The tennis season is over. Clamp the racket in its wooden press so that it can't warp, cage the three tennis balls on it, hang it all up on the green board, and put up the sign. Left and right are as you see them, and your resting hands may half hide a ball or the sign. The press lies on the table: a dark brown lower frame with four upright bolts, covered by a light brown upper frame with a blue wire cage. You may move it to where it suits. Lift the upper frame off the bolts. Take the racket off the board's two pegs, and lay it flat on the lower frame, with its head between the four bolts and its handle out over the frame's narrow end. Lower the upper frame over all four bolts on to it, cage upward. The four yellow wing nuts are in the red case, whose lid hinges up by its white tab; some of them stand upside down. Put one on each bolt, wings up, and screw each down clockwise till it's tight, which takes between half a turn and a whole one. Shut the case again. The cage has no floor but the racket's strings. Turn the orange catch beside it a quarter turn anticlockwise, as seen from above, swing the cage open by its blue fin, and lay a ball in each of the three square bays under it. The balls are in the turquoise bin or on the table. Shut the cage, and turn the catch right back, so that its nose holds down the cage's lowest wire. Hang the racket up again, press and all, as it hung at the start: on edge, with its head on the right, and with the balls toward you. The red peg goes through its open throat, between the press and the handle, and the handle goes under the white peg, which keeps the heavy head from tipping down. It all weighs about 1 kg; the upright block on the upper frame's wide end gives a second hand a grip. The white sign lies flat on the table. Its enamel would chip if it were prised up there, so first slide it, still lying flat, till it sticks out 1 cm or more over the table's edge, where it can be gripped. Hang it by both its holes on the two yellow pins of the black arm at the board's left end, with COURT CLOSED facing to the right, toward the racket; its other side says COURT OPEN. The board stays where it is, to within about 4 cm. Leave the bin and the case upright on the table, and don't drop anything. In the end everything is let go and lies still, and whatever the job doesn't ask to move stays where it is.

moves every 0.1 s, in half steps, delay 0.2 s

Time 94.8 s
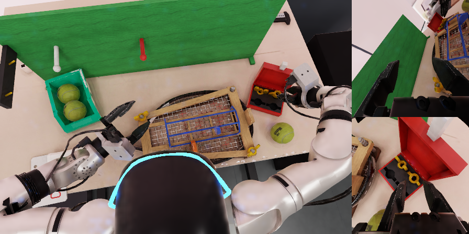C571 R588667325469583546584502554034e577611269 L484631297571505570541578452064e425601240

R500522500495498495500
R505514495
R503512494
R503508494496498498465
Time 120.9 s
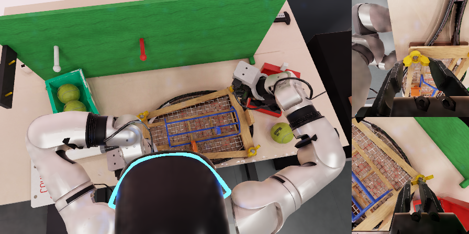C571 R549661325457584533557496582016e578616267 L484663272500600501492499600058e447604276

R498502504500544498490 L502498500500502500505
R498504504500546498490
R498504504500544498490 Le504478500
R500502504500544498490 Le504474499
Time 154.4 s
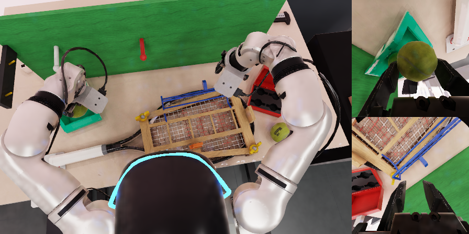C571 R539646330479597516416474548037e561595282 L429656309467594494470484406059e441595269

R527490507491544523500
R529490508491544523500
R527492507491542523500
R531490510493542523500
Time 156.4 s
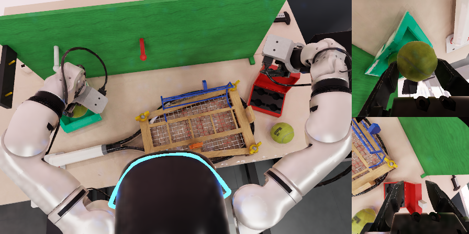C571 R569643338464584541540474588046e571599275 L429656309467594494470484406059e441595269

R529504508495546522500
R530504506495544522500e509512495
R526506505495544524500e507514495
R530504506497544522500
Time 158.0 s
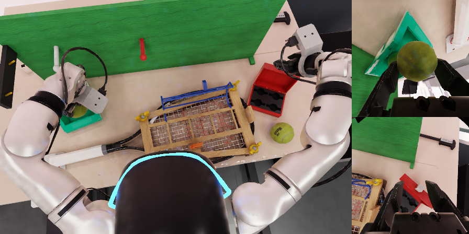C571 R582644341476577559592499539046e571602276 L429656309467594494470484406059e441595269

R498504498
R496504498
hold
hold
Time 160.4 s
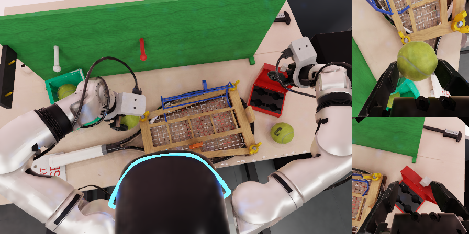C571 R581650336476577559592500538063e576602269 L475653299528596504501503400059e439591265

R482490484 L585508495502486472490
R482490482 L587508497502486472490e511534526
R482492482 L583508494501488474490e511538526
R483494478502498502495 L585502499503488472490
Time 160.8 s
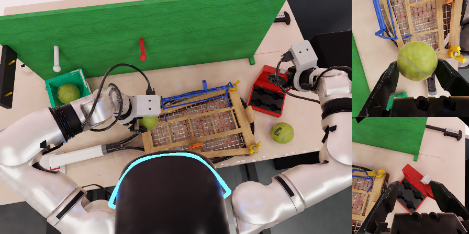C571 R579649332476578558592500538063e578600264 L489656298542591507510503401059e441595269

R481498475502498502495 L589498501505486472490
R479502475502496502495 L583500498503488474490
R481506475502496500495 L583498498503486472490
R481508473 L585498501504484470490
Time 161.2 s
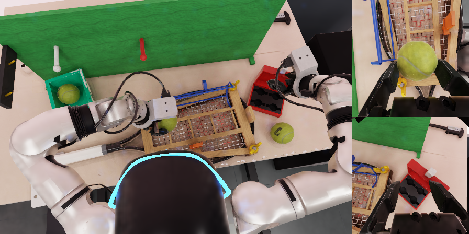C571 R578649327475577558592501538058e580598259 L502657298553584513518504402059e444602274

R483512472 L587496499502486470490
R485518472500498502495 L587490501503484472490
R489522474 L589486501504484470490
R491524477 L589484501504482470490
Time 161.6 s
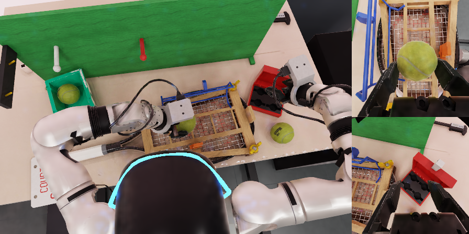C571 R576651322475577559592501539053e581597256 L515658298562576519526503404059e449607277

R493530475 L558486501502488480490
R493538475 L528486502501494488490e510524503
R493542475 L510490501499498494490e498516498
R491542475 L508492497
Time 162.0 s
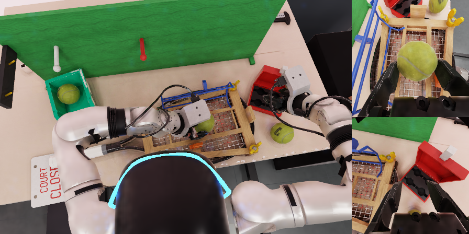C571 R575656317475577558592501539051e582596253 L525657298568569525534501406059e454611279

R493540477 L508490499
R492538481 L508490497
R494532487502498498500 L507492495
R491528491 L505496495
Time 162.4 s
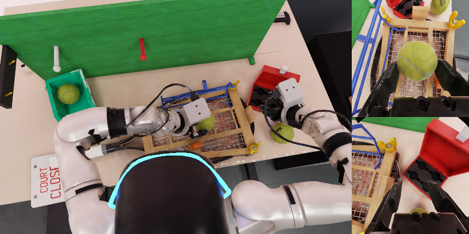C571 R575663313475577559592501539051e582597253 L525657299568569525534500406059e454613279

R497516496 L502498496
R499510496
R501484494498496498500
R501464490496492498500
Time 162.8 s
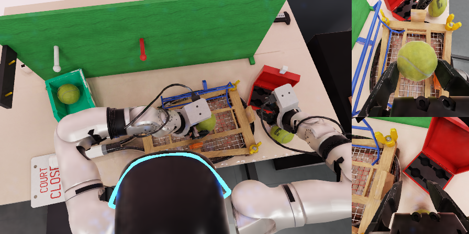C571 R573666312474576559592501539051e582598253 L526656298569568525534500406059e454613279

R504466480495480495505
R503482472493466493505
R516494466493460491506
R527494465493458489500
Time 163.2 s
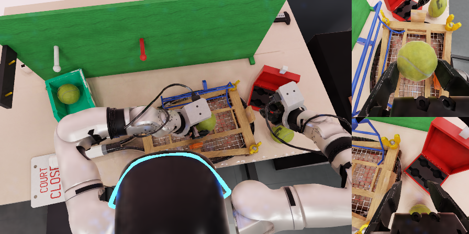C571 R574661309469578554587501549055e582596250 L526656298569568525534500406059e454613279

R533496464494458487500
R535500462492458487500
R537500460491458489505
R539500461491458489505
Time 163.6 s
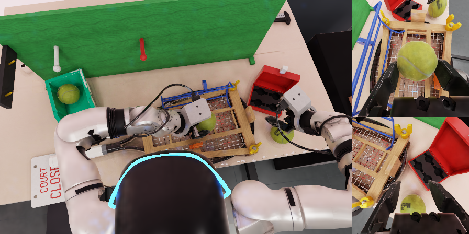C571 R579659304461581543572499569059e582596250 L526656298569568525534500406059e454613279

R537500460491456489505
R537500460491456489500
R537500462491460489500
R533502466493466489500
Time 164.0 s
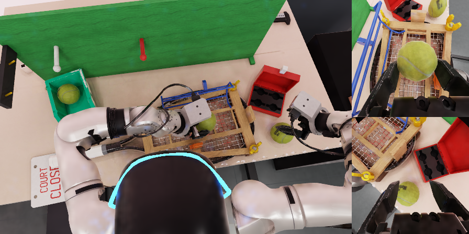C571 R585659299455585529552499585064e582598252 L526656298569568525534500406059e454613279

R528502469493472491500
R519502476495484493500
R519502480495488493500 Le500510498
R516500482497488496500 Le500512498
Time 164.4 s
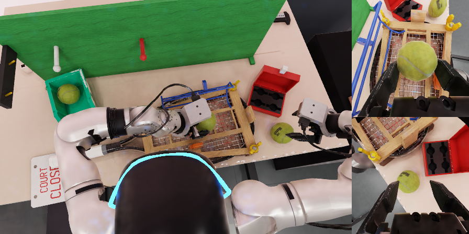C571 R588659295455587520539499592064e582600255 L526656298569568525534500406059e454613279

R519502480495486495500
R518500482497486496500
R518500482497486496500
R516500484497490496500
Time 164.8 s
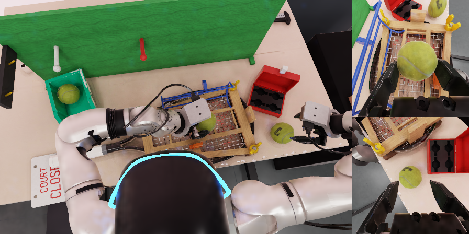C571 R590658293455588515531500595064e582601256 L526656298569568524534499406059e453614279

R511500489496496498500
R509500491
R507502493
R505502493
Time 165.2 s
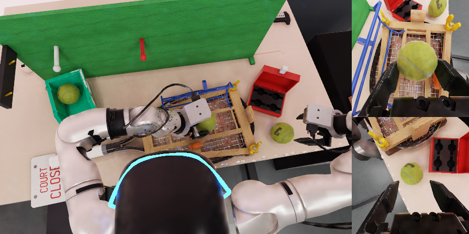C571 R592658292455589512527500596064e582603257 L526656298569568524533500406059e453614279

R505504493
R505504493
R505502493
R502500496
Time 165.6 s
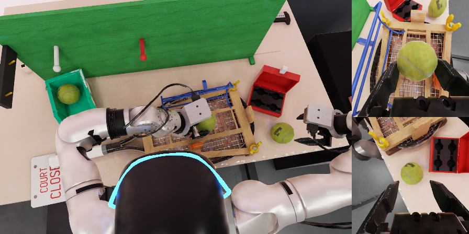C571 R592658291456589512527501596064e582603257 L526656298569568524533500406059e453614279

hold
hold
hold
R492518501502498500514 L500522502
R482536502502498500514 L500544502
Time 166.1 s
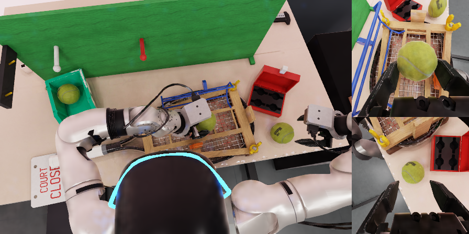C571 R592658291456589511527501596064e582603257 L526656298569568524534500406059e454615279

R476548501500498500508 L500554504
R474550501 L500550502
R478550501 L500534502
R477548503 L498520500
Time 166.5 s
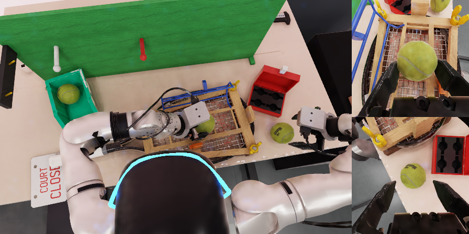C571 R589665292455588513527500596078e582604257 L526664298569568525534499406059e454619278

R484534502 L498508500
R490522499 L500504498
R496510498 L500504498500500500518
R498508498 L500502498500500500518
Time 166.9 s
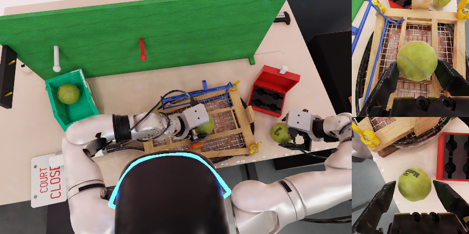C571 R586670293455588513527500596078e582606259 L526666299569568525534500406059e454621278

R499506496 L500502498500502500512
R500504498 L499504496
L499504496
L498504498
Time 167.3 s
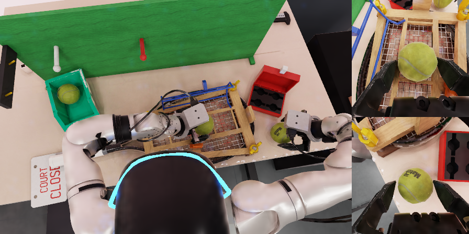C571 R586671293455589513527500596078e582606259 L526666299570567525534500406075e454621278

L498502498
R498502498498498500471 L487474494
R498500498500498500471 L477448491
R500500500500500500483 L463434487500498502500
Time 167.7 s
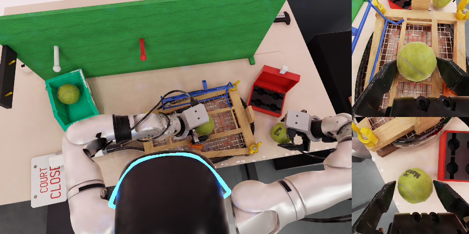C571 R586671293455589512527500596066e582606259 L525666299569568525533501406075e453619278

R500500500500500500490 L455436492501494504500
R500500500500500500490 L436460496502490512500
R500500500500500500490 L430480499504490519500
L427494501503488521500e465486475
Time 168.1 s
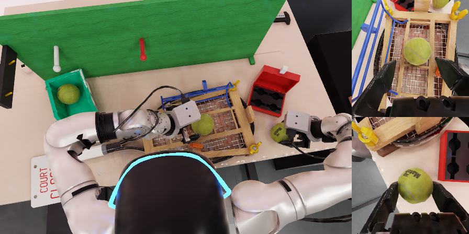C571 R586671292455589512526500596059e582606259 L515656298564571528536503407075e446613276

L427496505503488523500e469488476
L422496508503486523500
L435496508504488519500
R504490499 L432496510506486519495
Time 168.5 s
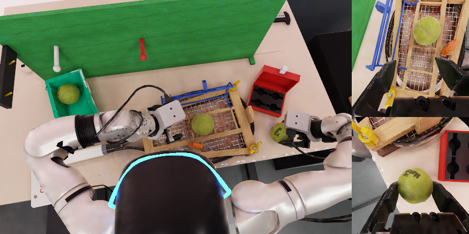C571 R586671292455589512526500596059e582606259 L501656298551580533542511410075e440609271

R508480497 L430496511505486521495
R513474496 L422496512505486523500
R485460504501498504490 L420500514503484523500
R454450510501494508490 L418502514501484522500
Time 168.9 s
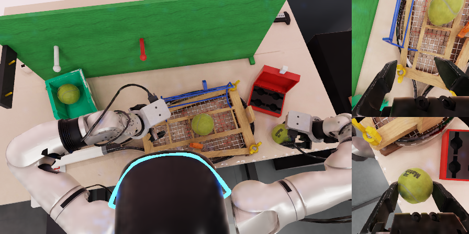C571 R587670291456589510526502597059e582604258 L488656300537584539547519414071e436605267

R433448506499490510490 L415500518503484523500
R448472495495492507490 L440500515504488517500
R446476499495490507490 L439500519504486517500
R439470504497488508490 L431500522504486519500
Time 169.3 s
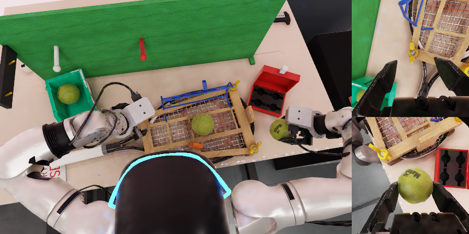C571 R579661292451587508522503597059e582599254 L474657301522588542552526418071e433603262

R429460507501486510490 L414498525503482523500
R445472503501490508490 L437498520504486517500e493506489
R445476505501488508490 L437498522504486517500e493508491
R440474511501486510490 L428498527504486517500
